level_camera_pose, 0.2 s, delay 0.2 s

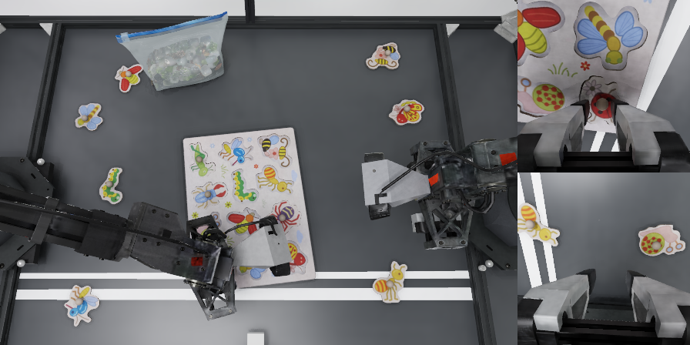R 247 607 125, 1 100 0, -2 0 100, 31. L -83 684 33, -4 100 1, 26 2 -97, 22. Camera 704, -1 96 29, 100 1 0
R562652281501600500498500600031 L479671258496600501526502403022

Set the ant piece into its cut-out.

R556654252500600502446499584032 L480666258498600501525501403032
